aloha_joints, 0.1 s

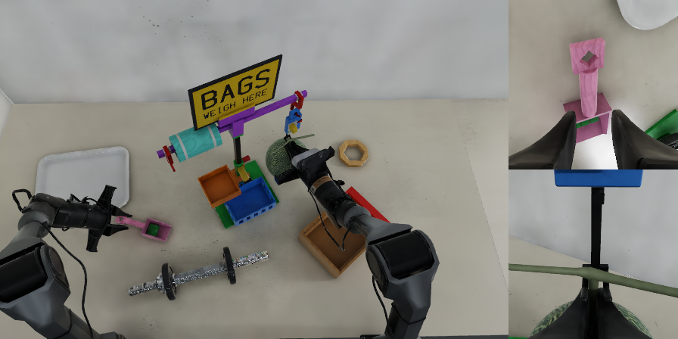R joints 18 113 -51 -16 -49 10, 482 -111 163, 86 46 -20, 47 -88 1, 5. L joints 26 109 -58 -42 57 -14, 325 326 64, 16 -52 -84, 89 -29 35, 27. Camera -2 -7 1046, 43 -1 -90, -2 -100 0
[0.459, 1.910, -1.017, -0.729, 0.995, -0.236, 0.26, 0.308, 1.964, -0.892, -0.272, -0.852, 0.169, 0.05]

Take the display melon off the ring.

[0.459, 1.910, -1.017, -0.729, 0.995, -0.236, 0.27, 0.310, 1.976, -0.905, -0.265, -0.850, 0.161, 0.00]
